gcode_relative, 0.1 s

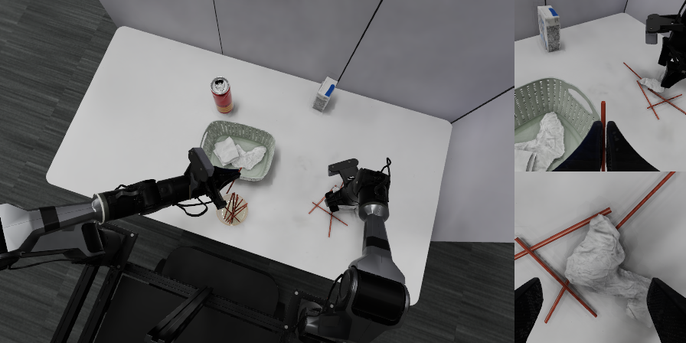R 335 -298 66, -2 0 -100, 60 -80 -1, 77. L 276 6 205, 57 -65 -49, -66 -72 19, 2. Camera 147 -100 945, 20 7 -98, 32 -95 0

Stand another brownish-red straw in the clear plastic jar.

T1 G91 G1 X0.0 Y0.0 Z0.0 A0.0 B0.0 C0.0 S77.1
T2 G91 G1 X-2.4 Y-1.1 Z0.3 A-0.6 B0.1 C0.0 S0.0
